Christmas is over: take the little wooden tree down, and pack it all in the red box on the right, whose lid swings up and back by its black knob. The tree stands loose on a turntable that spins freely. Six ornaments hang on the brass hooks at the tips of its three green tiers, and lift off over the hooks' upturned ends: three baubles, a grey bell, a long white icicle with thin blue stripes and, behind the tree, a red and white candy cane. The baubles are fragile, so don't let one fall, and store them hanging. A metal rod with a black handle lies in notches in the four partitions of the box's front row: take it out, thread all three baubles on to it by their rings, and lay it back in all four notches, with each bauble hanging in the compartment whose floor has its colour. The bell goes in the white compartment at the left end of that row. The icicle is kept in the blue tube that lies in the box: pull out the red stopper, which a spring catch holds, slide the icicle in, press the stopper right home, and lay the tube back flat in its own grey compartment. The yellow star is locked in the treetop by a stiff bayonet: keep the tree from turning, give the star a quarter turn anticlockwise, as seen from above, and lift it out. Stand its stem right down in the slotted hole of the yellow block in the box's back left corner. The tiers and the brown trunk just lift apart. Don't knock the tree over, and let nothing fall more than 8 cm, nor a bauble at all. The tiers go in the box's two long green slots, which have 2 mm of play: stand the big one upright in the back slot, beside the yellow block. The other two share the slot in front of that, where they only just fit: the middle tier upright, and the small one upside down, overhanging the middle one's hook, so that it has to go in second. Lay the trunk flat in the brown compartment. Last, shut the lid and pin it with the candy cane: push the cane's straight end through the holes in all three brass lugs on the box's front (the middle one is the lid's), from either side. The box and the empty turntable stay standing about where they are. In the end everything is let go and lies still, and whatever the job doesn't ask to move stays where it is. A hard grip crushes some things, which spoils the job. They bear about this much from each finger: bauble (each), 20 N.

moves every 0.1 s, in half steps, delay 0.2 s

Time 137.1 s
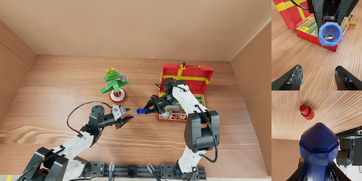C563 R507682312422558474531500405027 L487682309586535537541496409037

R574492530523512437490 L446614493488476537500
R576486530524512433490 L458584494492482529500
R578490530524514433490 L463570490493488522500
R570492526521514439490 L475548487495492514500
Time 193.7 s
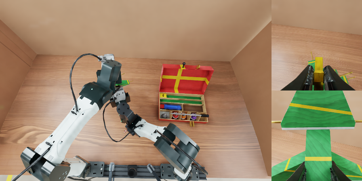C563 R467663342466506594594500534027 L464637352485554583599502516009

L494498498508444494492
R502500500498498502490 L494498498508444494492
L498498498508460494492
L500498500510476493492
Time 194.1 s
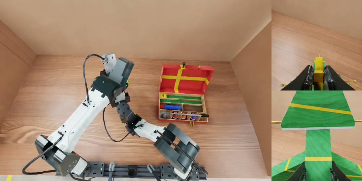C563 R467663341465506594594499535027 L463636352463555575591503542009

L502498500508488496492
L502498500504494498492
L502498502504506500492
L500498504502518500492
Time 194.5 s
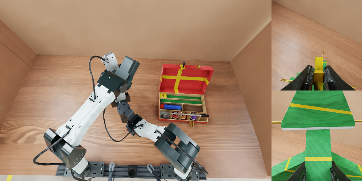C563 R467663342465507593593500535027 L463637352458553573587499550009

L498500500500516502492
L496500494496512502492
L494494494496508502492
L494486494498506500492
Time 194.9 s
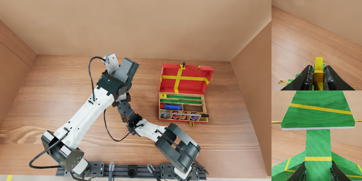C563 R468663342465507593594502535027 L464636352462552577589499545009

L494486494
L494478496
L494472494
L494470496
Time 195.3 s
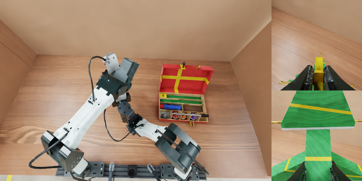C563 R468663342465507593594502535027 L464636352462552577590500544009

L494470498
L494472498
L494472496
L496472496
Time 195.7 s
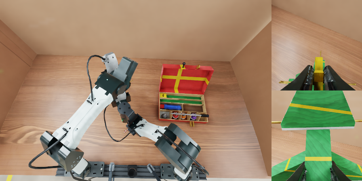C563 R467663342465507593594501535027 L464637352464554576590500543009

L496472496
L494472498
L494474498
L496476498
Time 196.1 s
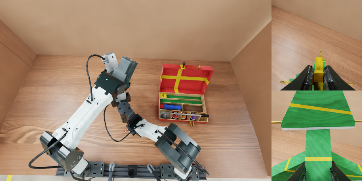C563 R467663342465507593594501535027 L464636352464555576591501542009

L496480496
L496480496
L494484498
L494484498
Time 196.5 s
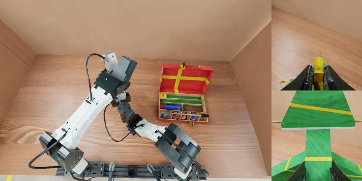C563 R467663342465507593594501535027 L464635352465554576591501542009

L496490498
L498494500
hold
hold
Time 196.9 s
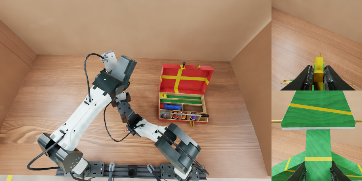C563 R467663342465507593594501535027 L464633352465554577591499542009

hold
hold
R500500502500502500524
R500500502500500500524
R500496502502500500515
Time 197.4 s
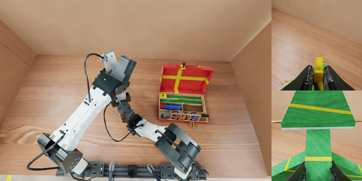C563 R467664342465508593594501535035 L463633352464553577591500542009

R498496502
R498496502
R498496502
R506494472 L500488500
R515494441 L500472500
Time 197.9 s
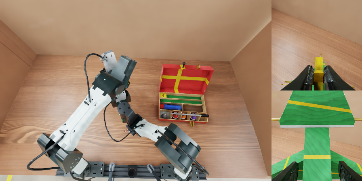C563 R467664342465507593594500535049 L463633352464553577590500543009

R523494415 L500462500
R527478408 L502468502
R524474435502500506500 L504490506492500502492
R518482461 L507510510490500505492
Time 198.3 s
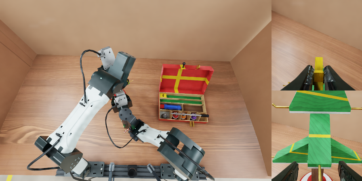C563 R470665331464508593593499536049 L463623351465551579590496542009

R565492472492506500500 L543550510490524507492
R613498470484508497500 L577580508488550509492
R647498474476510499500 L594606497483570515492
R655496486472512506500 L601604484481582517492
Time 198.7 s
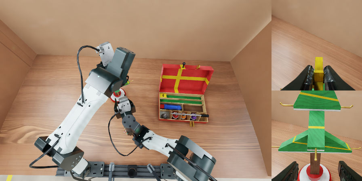C563 R479666325466515593594495535049 L467623354471548583593493536009

R646518488470508506500 L603596480483586517492
R637530487470506506500 L605596478483588517492
R632540489470502504500 L609602478485590517492
R626544489470500502500 L609606478485590515492
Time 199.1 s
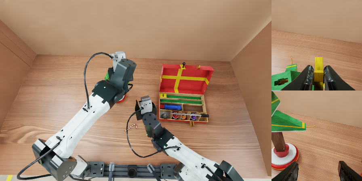C563 R509667324479531593597497523049 L482635354502549587600498499009

R622550493472498502500 L609606476487592515492
R616554494472494500500 L613606476487592515492
R594554493474492497500 L615620476485594515492
R572548494478488497500 L611638476483592517492
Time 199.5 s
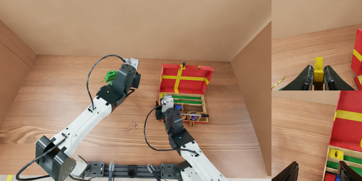C563 R536675324489547588599500513049 L498642353535549580591502459009

R542534498486486499500 L607638476483592515492
R530528500488486501500 L605626476487592511492
R508512502494488502500 L611602476490594507492
R496502502498490502500 L613586472494594502492
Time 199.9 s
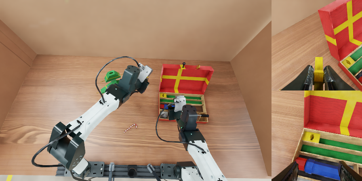C563 R548682323490557582599499513049 L514661351559558556566504425009

R490494503500490502500 L609582470494594500492
R492494504500494502500 L606588466494594500492
R494494504 L600590465494592500492
R496492504 L594588465494590498492
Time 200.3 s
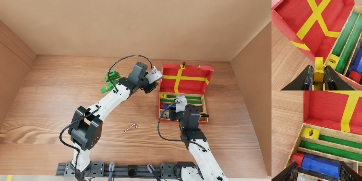C563 R548683323488558581599499516049 L530672351574562525530503405009

R496492504 L580586470496566502492
R498492504 L569586474500542506492
R500496502 L543580476500524506492
L525574483498514502492
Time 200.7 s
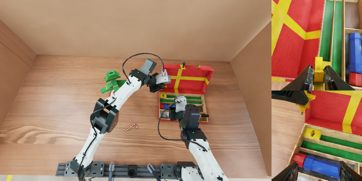C563 R548682323486557581599500517049 L542684350575567499498501400009

L509562487494508502492
L499556490490506503492
L495558488486504505492
L495554488486504503492
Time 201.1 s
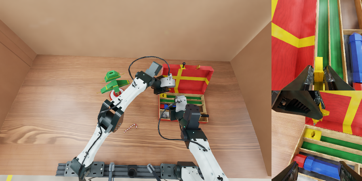C563 R548682323486557581598500517049 L546687348575566499493506400009

L495550488488504503492
L495546486488504503492
L495542488488504503492
L495532488490504501492
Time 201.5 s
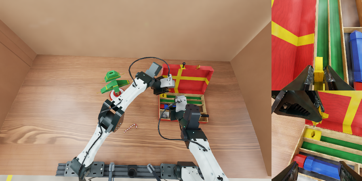C563 R548682323486557581598500517049 L546690348574567498492505400009

L497520490492502500492
L498504494
hold
hold
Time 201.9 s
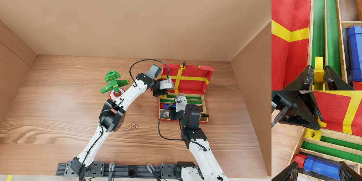C563 R548682323486557581599500517049 L546694347574567494491501400009

hold
hold
hold
hold
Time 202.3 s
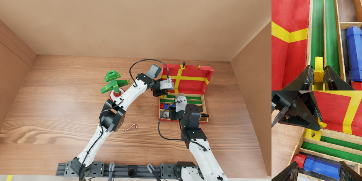C563 R548682323486557581599500517049 L546694346574567493491500400009

L492504506
L488506509500496500492
L490508507
L494506504
L504494506
L502498504
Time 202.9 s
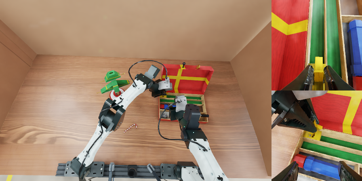C563 R548682323486557581599500517049 L544697347573568493492498400009

L502502502
L500504502
L498508502
L496506502
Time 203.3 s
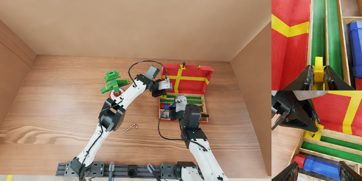C563 R548682323486557581599500517049 L544697347575566493491499400009

L496504502
L496504502502496504492
L496502502502496504492
L496502504502496504492
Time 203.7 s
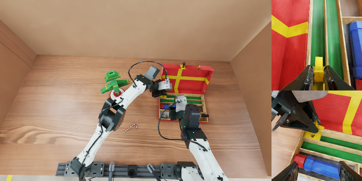C563 R548682323486557581599500517049 L545698347575566492491499400009

L496500504502496504492
L496498504502496504492
L496500504502496504492
L496498502
L496496502
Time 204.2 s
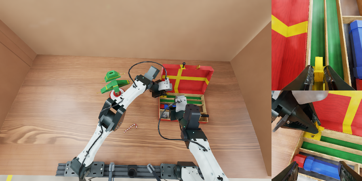C563 R548682323486557581599500517049 L545698347575566493491499400009

L496492502
L498490502
L498490502
L498490504
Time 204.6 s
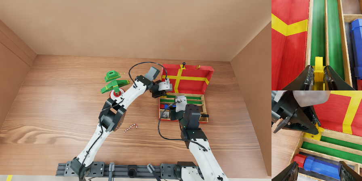C563 R548682323486557581599500517049 L545699347574567493491500400009

L502492500
L508492498
L508496500
L510500499
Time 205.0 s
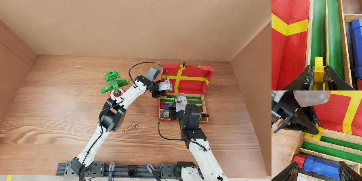C563 R548682323486557581599500517049 L545699347574567494492500400009

L510502499
L510504499
L506504502500502496492
L504504504500502494492
L502506504502502492492
L500506504501502490492
L500502504499502490492
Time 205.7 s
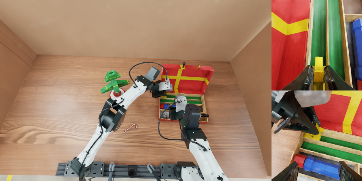C563 R548682323486557581599500517049 L545700347574567494493500400009

L500504504499502490492
L500504504499502488492
L498504502499502488492
L498504502499504490492
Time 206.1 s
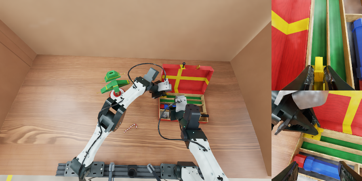C563 R548682323486557581599500517049 L544700347577564495493500400009

L498504502499504490492
L498506502499504490492
L498506500499502488492
L498508502497502490492
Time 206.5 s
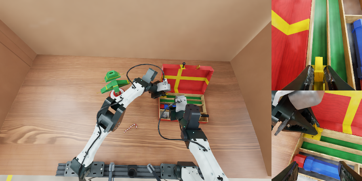C563 R548682323486557581599500517049 L544700347579561495493500400009

L498510500497502490492
L498508500498502492492
L500508500498502494492
L500508500
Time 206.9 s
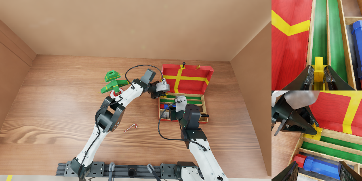C563 R548682323486557581599500517049 L544700347582557495493501400009

L500510500
L500508500
L500508500
L500508500
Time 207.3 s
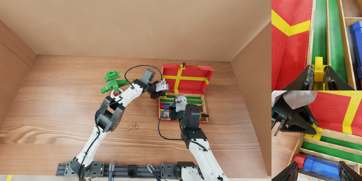C563 R548682323486557581599500517049 L544700347582557494493500400009

L500508500
L502508500
L500508500
L502508500
L502508500
L500508500
L502508500
L502508500
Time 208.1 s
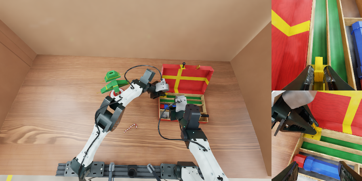C563 R548682323486557581599500517049 L544700347583556494493500400009

L502508500
L502506500
L502506500500500502514
L502506500500500502509
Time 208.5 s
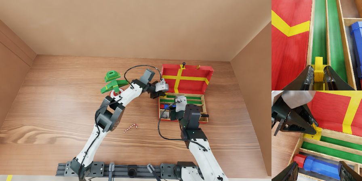C563 R548682323486557581599500517049 L544700347583555493492500400009

L490472501502500502506
L480426503
L467390490506498498500
L459354476510496493500
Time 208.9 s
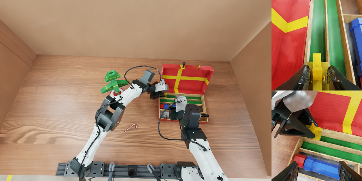C563 R548682323486557581599500517049 L542702347582557492492497400017

L457326442511494485500
L459306414513494479500
L457306400511492477500
L452320394507490480500
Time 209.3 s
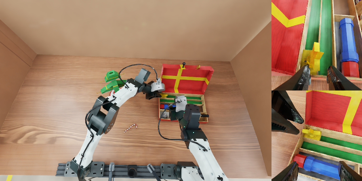C563 R548682323486557581599500517049 L533688341582557496497498400017

L438338399505488482500
L427348406503486482500
R450480507498496500500 L406360423503486482500
R403460513496492500500 L389368442505486480500
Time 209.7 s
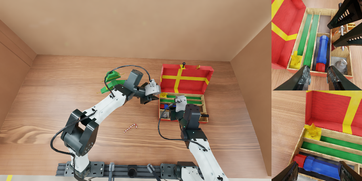C563 R548682323486557581599500517049 L524667326586551503503501400017

R371438523498492500500 L370388459505488480509
R373434525498498502500 L364404465503492480509
R379438525496504500500 L362418471505496482510
R381440524496504502500 L364422475509498481506
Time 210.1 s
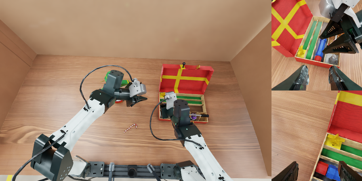C563 R528674326478560577596499528049 L502651324588545515517500401026

R379438525496504502500 L369422477513502479508
R379438523496504502500 L371422477517504479506
R375438523498504502505 L375412481523506479509
R373438523498502502505 L377396489535506478506
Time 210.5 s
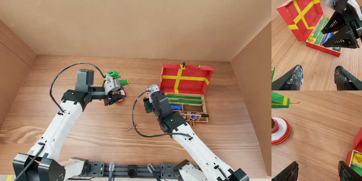C563 R507664329476564573595499532049 L475647324588543521528490404036

R371440523496502502500 L380410511541504478510
R371440521496500502500 L379432529545502480508
R385448518 L423478560547498479505
R401456513500500504500 L465516588553494483500
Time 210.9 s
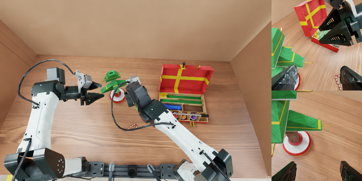C563 R485654333474567570594499535054 L451638326590535526533483407050

R426470510 L516530567527496481500
R440478507498502502500 L544540534488496471500
R462492502 L555530509472498471500
R476500499 L548520495464498472500
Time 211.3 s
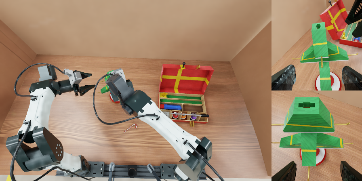C563 R472647336473567569593500537054 L444647344588523541537519409051

R486508495 L533500486471500480500
R488508495 L525490481477502485500
R488508495 L521486479487504491500
R488508493 L519484479496506494500
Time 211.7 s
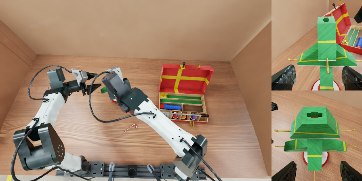C563 R471646337473567569593500536054 L448651346589519541541503409051

R490508495 L519484479498506496500
R494506496 L519484479500506496500
L517484481502506496500
L511480483504504498500
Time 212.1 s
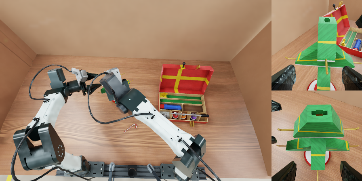C563 R469647336473567569593500536054 L449652346590519540541499409051

L507476490506504500500
L504482494
L502492498
L500496502
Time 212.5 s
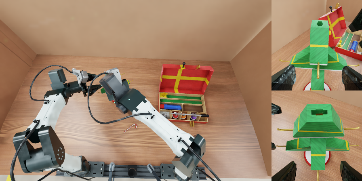C563 R469647336473567569593500535054 L450650344591518538539498408051

L500496502
L500496502
L500496504
L500496504
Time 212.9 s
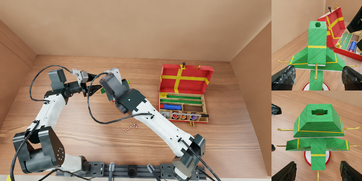C563 R469647336473567569593500535054 L450650343591518538539499408051

L498496504
L498496504
L498498504
hold
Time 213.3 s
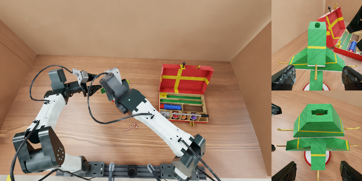C563 R469647336473567569593500535054 L451649344591518538539500408051

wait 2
L527506515
L553510525
L561522525490500497500
L549542517476494495500
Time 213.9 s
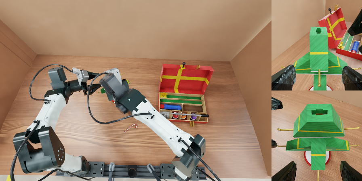C563 R469647336473567569593500535054 L455645346591516537536511407051

L521550513474492495500
L503554512474490497500
L496550508478492497500
L496546506482494499500
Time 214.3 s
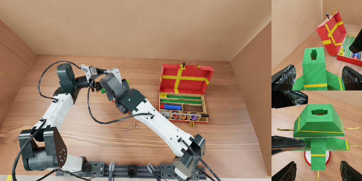C563 R469647336473567569593500535054 L461645348592515536536508407051

L496546504484494499500
L496546504484494499500
L496538504488496499500
L498520502492498500500
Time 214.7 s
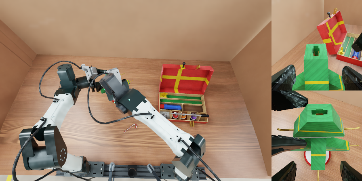C563 R469647336473567569593500535054 L461648348591516537537503407051

L500506500
hold
hold
hold
